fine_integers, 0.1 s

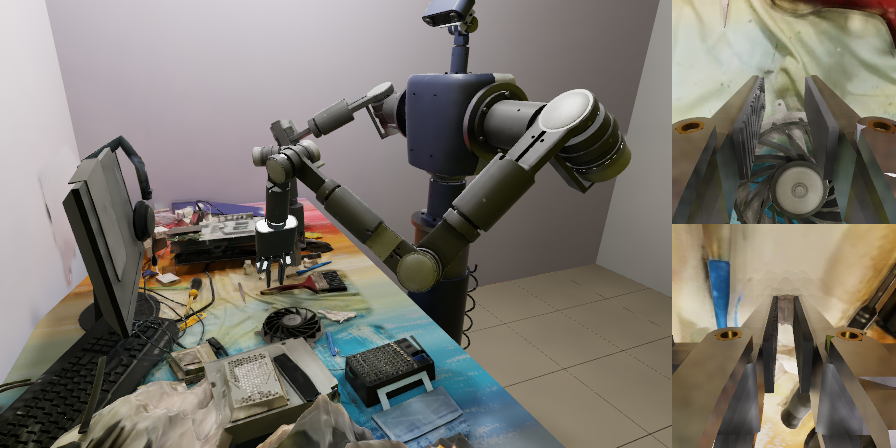R 392 -208 28, -6 -2 -100, 38 -92 -1, 9. L 510 39 102, -1 -40 -91, -100 -7 4, 24. Camera 669 929 575, -32 -88 -34, -94 34 0
39217,-20809,2791,30734,6105,-954,882,50988,3868,10248,20556,-19073,3948,2442

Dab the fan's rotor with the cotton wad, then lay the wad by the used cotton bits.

39241,-20802,2795,30738,6089,-941,711,52638,-2085,9133,19526,-19244,4243,2598
